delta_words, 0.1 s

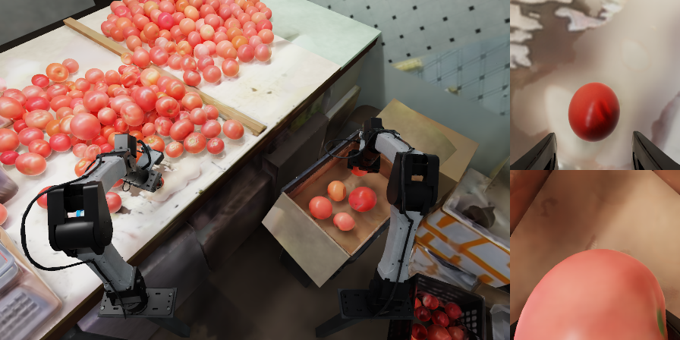R 417 920 643, 5 98 21, 98 -1 -19, 64. L -333 866 537, 14 93 34, 93 -1 -36, 50. Camera 923, 2 82 57, 100 -2 0

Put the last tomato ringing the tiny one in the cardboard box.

R left 2 down 37 away 5 tipaway 2 ccw 1 tipleft 1 close 2 L right 5 down 20 away 14 tipaway 2 ccw 1 close 1
